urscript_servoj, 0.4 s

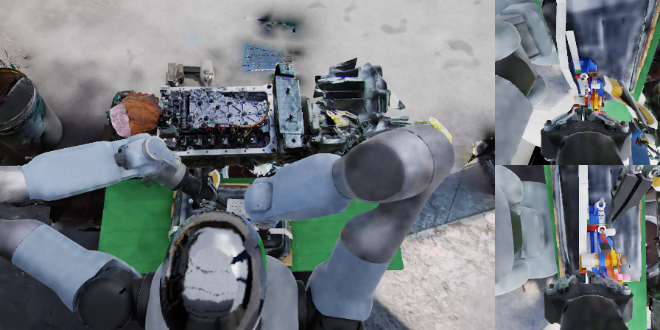R joints -91 -83 67 138 116 -32 -3, 215 -85 650, 0 -4 -100, 100 -2 0, 15. L joints 125 29 -82 -125 110 -21 -42, 255 18 705, -23 -69 -68, 97 -14 -19, 5. Camera -28 -38 1726, 38 1 -92, 6 -100 1
servoj([-1.5885, -1.4418, 1.1731, 2.4089, 2.0215, -0.5612, -0.0607]) # right
rq_move(218) # right
servoj([2.1752, 0.5113, -1.4382, -2.1806, 1.9158, -0.3623, -0.7325]) # left
rq_move(242) # left

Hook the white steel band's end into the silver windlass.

servoj([-1.5946, -1.4463, 1.1686, 2.3854, 1.9730, -0.5684, -0.0955]) # right
rq_move(255) # right
rq_move(243) # left
